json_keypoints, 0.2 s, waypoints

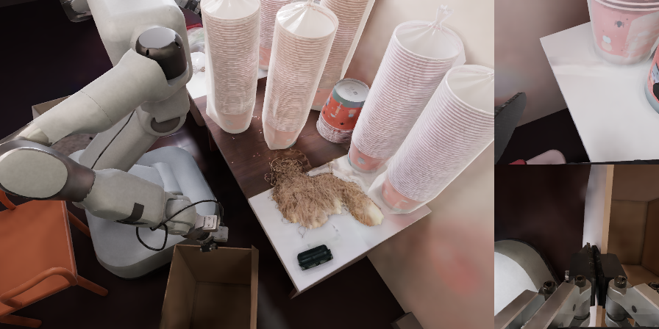R -20 -471 -68, 23 -12 -97, -45 -89 0, 5. L 416 455 152, 75 -29 -59, -36 -93 1, 100. Camera -90 -791 919, 27 49 -83, 89 -45 2
{"right": {"points": [-47.4, -457.4, 48.3, -14.6, -460.2, -67.8, -25.8, -482.6, -67.7]}, "left": {"points": [326.0, 490.6, 222.9, 394.6, 399.2, 152.4, 437.9, 511.5, 151.8]}}

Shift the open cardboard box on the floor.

{"right": {"points": [-46.3, -453.6, 52.7, -14.4, -458.7, -63.3, -23.3, -476.6, -63.2]}}
